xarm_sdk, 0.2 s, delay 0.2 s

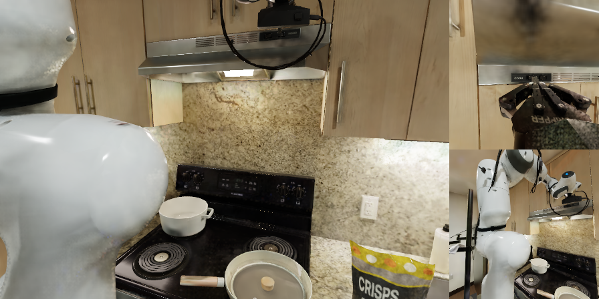R 725 8 876, 90 29 -31, -31 95 0, 0. Camera -89 -262 640, 84 50 -21, 51 -86 0
arm.set_servo_cartesian([725.0, 8.4, 875.7, 179.7, 72.1, -162.3])
arm.set_gripper_position(1)

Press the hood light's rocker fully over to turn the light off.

arm.set_servo_cartesian([757.7, 10.0, 867.7, 179.7, 73.6, -160.8])
arm.set_gripper_position(0)
